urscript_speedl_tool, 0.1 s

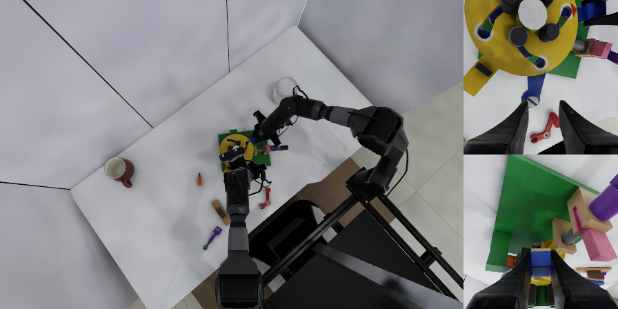R 95 933 251, -44 86 -26, 53 1 -85, 18. L 55 889 116, 19 96 22, 90 -26 34, 32. Camera 1022, 0 98 20, 100 0 0

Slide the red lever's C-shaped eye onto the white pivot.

speedl(in_tool([0.000, 0.000, 0.000, 0.00, 0.00, 0.00]), a=5) # right
rq_move(236) # right
speedl(in_tool([-0.103, 0.067, 0.035, 0.34, 0.04, -0.79]), a=5) # left
rq_move(173) # left
